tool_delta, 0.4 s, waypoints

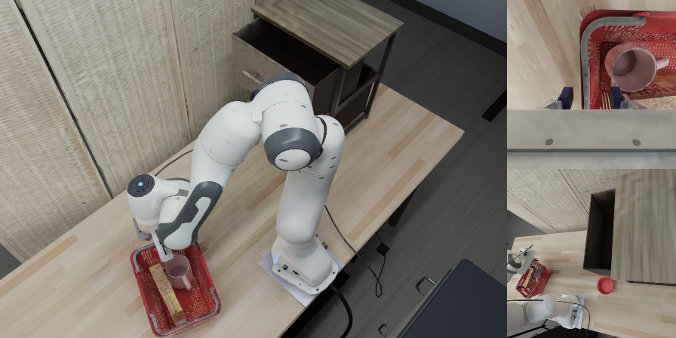R -275 1154 575, 0 100 0, 42 0 -91, 49. Camera 1315, 0 81 59, 100 0 0

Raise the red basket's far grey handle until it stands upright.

R498494509500501499501
